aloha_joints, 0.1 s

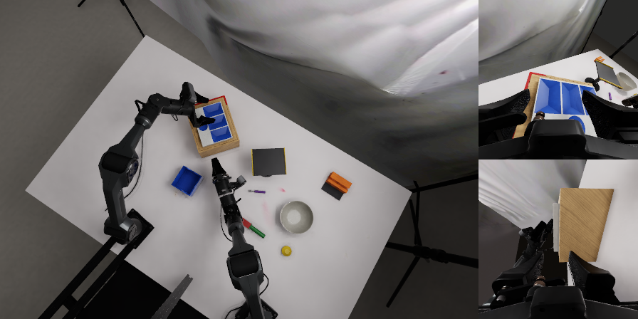R joints 46 136 -70 -4 -62 91, 394 150 113, 63 77 0, -1 1 -100, 46. L joints 22 131 -102 -65 58 80, 548 284 150, 54 -65 -53, -62 -74 27, 95. Camera 276 -30 1187, 16 10 -98, 54 -84 0
[0.384, 2.294, -1.775, -1.136, 1.014, 1.404, 0.96, 0.805, 2.380, -1.220, -0.069, -1.082, 1.596, 0.46]

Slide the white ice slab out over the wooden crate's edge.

[0.375, 2.285, -1.711, -1.162, 0.976, 1.446, 0.96, 0.805, 2.380, -1.220, -0.069, -1.082, 1.596, 0.45]
